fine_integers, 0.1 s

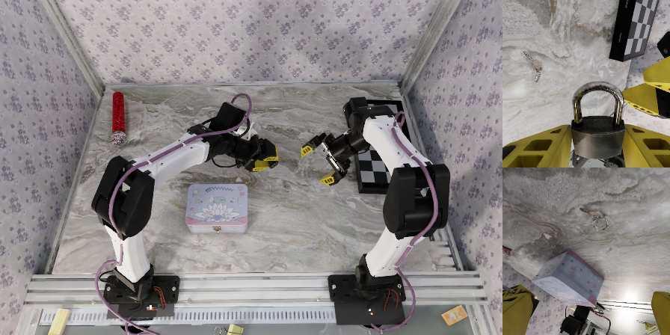R 307 -175 136, -4 61 -79, -70 -58 -41, 80. L 318 -51 150, 1 -80 -59, 12 -59 80, 31. Camera -175 0 952, 51 1 -86, 0 -100 -1
30666,-17465,13611,-23456,9384,3694,7985,31773,-5092,15018,22040,1373,-523,3131

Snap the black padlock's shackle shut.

31113,-15886,16195,-21632,11019,5945,8014,30548,-4512,14393,22397,1336,-1094,0
